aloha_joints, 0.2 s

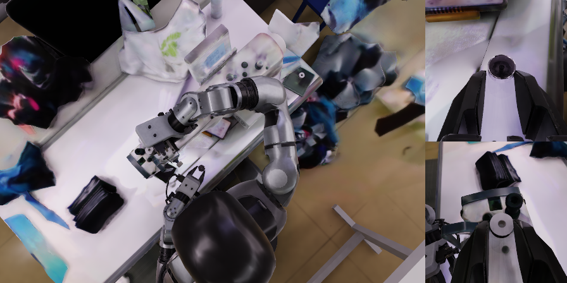R joints -88 -53 35 -14 79 61 29, 260 43 269, 7 84 -54, 99 -13 -8, 19. L joints 5 47 -30 -40 -9 24 -31, 136 11 45, 23 -82 -52, -96 -27 0, 24. Camera 147 -59 792, 5 -4 -100, -66 -75 0
[0.087, 0.821, -0.531, -0.692, -0.150, 0.421, -0.546, 0.30, -1.541, -0.916, 0.609, -0.246, 1.383, 1.060, 0.501, 0.24]

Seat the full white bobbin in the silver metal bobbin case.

[0.056, 0.783, -0.595, -0.748, -0.114, 0.507, -0.518, 0.22, -1.541, -0.916, 0.609, -0.246, 1.383, 1.060, 0.501, 0.16]
